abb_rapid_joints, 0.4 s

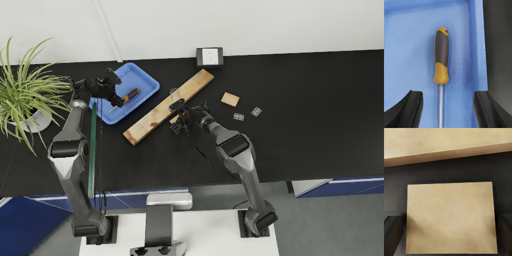R joints 28 132 -93 16 30 -24, 461 -20 16, 38 33 -86, 64 -76 -1, 78. L joints 2 126 -109 -19 52 60, 545 262 129, 48 -23 -85, -71 -67 -22, 46. Camera -83 -50 968, 47 -2 -88, -4 -100 0
T_ROB_R: MoveAbsJ [27.6,132.2,-93.3,16.3,29.8,-23.7], vmax, fine, tool0;
T_ROB_R: g_MoveTo 77.5;
T_ROB_L: MoveAbsJ [2.3,126.0,-108.6,-18.9,52.4,60.0], vmax, fine, tool0;
T_ROB_L: g_MoveTo 45.9;

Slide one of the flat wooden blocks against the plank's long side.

T_ROB_R: MoveAbsJ [29.5,134.0,-96.9,19.4,32.8,-27.2], vmax, fine, tool0;
T_ROB_R: g_MoveTo 67.4;
T_ROB_L: g_MoveTo 46.3;
